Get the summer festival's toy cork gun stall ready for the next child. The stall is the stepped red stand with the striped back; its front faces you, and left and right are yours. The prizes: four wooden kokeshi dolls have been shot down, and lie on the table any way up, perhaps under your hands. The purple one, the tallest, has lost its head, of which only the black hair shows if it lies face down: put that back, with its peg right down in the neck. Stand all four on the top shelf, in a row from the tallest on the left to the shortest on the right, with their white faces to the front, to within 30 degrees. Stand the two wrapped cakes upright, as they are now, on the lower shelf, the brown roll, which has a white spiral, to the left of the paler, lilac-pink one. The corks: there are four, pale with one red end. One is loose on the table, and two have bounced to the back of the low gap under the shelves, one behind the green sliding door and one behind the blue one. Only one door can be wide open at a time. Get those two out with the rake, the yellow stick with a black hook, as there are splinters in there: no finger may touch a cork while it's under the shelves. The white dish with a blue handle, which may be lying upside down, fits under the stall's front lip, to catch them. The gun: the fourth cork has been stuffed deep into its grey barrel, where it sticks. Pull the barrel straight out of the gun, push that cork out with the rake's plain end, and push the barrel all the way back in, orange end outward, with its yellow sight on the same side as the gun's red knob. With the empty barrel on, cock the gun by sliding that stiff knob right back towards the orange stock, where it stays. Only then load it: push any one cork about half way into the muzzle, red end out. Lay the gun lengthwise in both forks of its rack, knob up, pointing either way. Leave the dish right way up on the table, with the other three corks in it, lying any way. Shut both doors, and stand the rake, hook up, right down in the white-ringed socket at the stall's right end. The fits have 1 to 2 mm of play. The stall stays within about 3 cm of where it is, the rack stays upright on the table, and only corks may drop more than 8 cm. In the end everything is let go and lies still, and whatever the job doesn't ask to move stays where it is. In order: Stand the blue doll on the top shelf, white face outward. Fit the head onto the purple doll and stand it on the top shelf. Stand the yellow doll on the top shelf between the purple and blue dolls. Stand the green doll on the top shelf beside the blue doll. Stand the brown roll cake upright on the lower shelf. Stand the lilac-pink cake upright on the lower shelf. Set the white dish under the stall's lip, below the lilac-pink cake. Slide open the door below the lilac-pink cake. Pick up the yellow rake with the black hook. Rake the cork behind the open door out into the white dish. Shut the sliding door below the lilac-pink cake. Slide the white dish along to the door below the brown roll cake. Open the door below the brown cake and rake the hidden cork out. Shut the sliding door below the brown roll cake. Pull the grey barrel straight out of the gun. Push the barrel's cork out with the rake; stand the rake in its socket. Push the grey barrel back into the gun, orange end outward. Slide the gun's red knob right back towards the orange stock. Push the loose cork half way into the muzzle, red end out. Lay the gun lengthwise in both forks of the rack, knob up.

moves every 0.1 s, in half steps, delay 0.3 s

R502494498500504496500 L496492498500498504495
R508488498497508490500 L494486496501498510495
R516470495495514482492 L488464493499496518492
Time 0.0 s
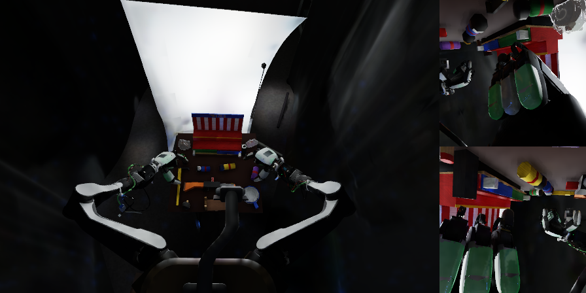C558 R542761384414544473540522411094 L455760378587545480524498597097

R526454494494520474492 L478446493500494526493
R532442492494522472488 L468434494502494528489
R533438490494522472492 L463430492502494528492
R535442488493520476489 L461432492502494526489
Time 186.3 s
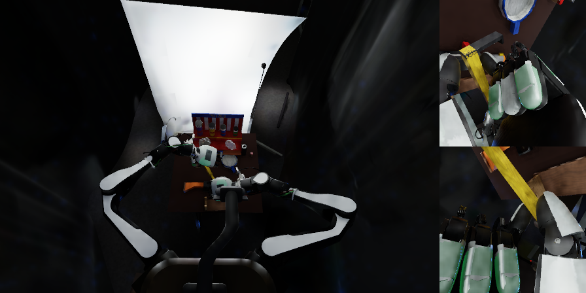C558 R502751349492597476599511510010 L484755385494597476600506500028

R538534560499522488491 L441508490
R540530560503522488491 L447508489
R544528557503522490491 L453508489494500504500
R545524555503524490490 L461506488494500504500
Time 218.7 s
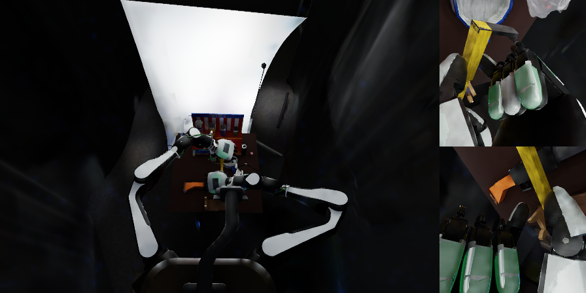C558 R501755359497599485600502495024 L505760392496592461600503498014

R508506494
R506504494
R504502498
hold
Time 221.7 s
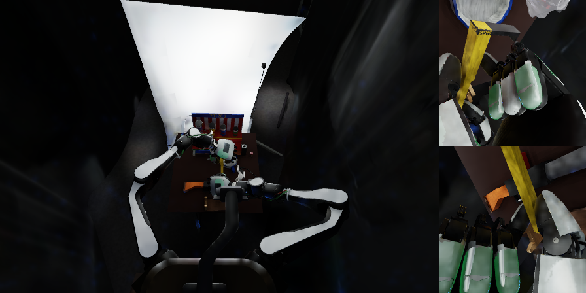C558 R504759361499600496600501497010 L505760393497592461600503499025

R502500500 L502438496
R502496502 L502434496
R504486504498500500493 L486462499500496498500
R506478508498500500493 L474488498498494498500
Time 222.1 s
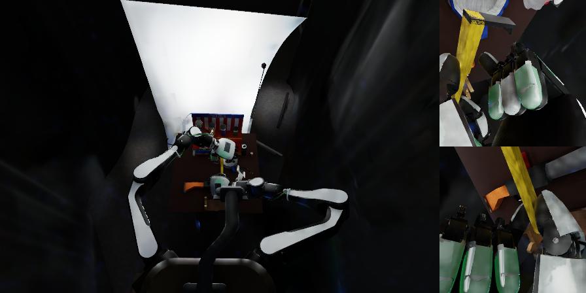C558 R504759361499600496600501497010 L506758392496592461600504498027

R517496517498496500493 L447506489492490498500
R525520523496496498493 L427512484488484497500
R523524517494502498493 L437510490492486498500
R513520509 L431512492492486498500
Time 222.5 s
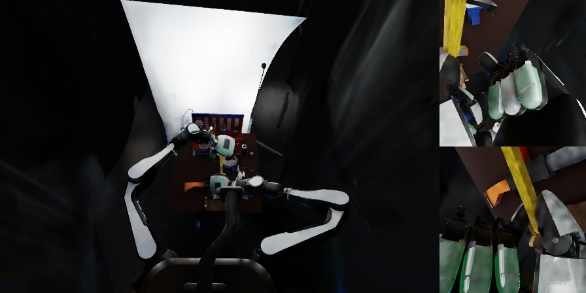C558 R504758360498600492600502499010 L505749390498591459600502499027

R504518504 L431510486490484497500
R502518498496498500493 L431512482490484497500
R500512498 L431512488492484498500
R500504500 L441508492492488500500
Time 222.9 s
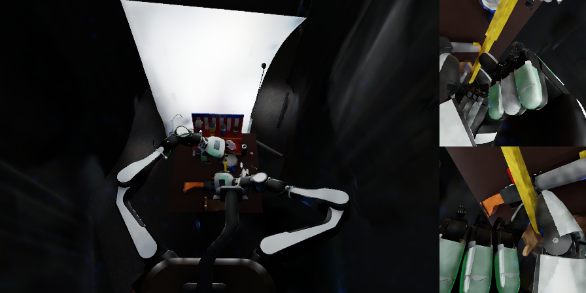C558 R509761364499600491600500497010 L495751388503589454600500507027

L455506493494490500500
L466504494496492498500
L472504494496494498500
L476504495496494500500
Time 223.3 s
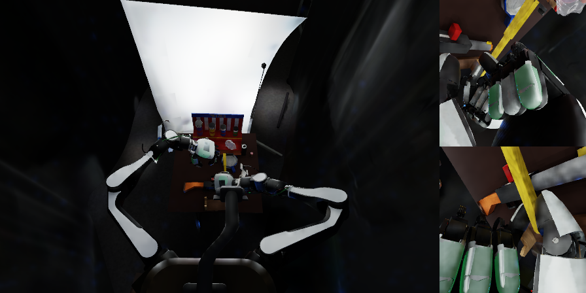C558 R509763363499599489600501498010 L484753385508586449599500516027

L484502499
L488502497
L486502495498498498500
L482502495496496498500
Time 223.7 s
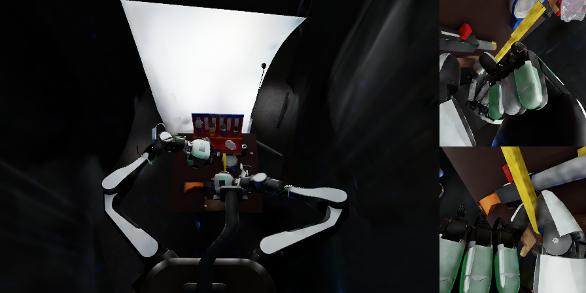C558 R509763363499599489600501498010 L479754384511584447598499519027

L482502497
L488502499
L494500498
hold
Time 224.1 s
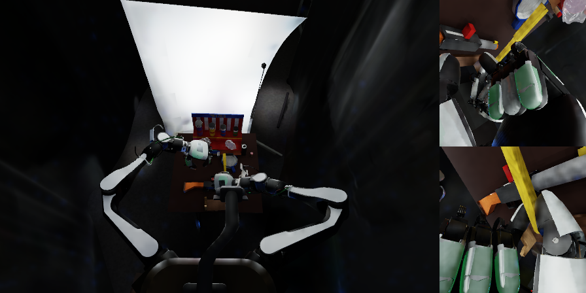C558 R509763363499599489600501498010 L477754383512583446598499521027

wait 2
R500502504
R498504506500504500493
R497506510
R497508510498506500493
R497506510
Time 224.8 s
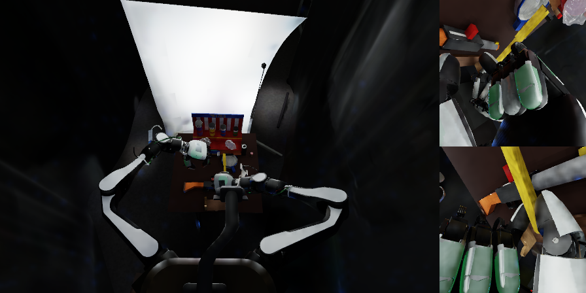C558 R508763364499599490600501498010 L476754383513583446598499521027

R499508510
R501510510
R500510508
R500510508
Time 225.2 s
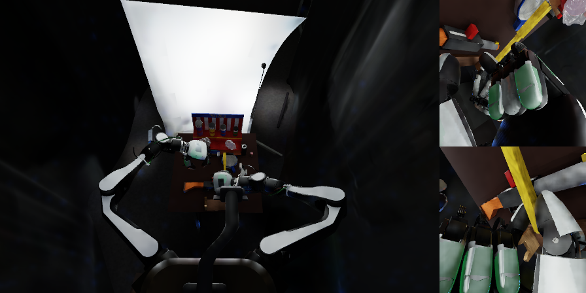C558 R508764365498599489600501495010 L476754383513583446598499522027

R499510510
R500508508
R501508510
R501508512
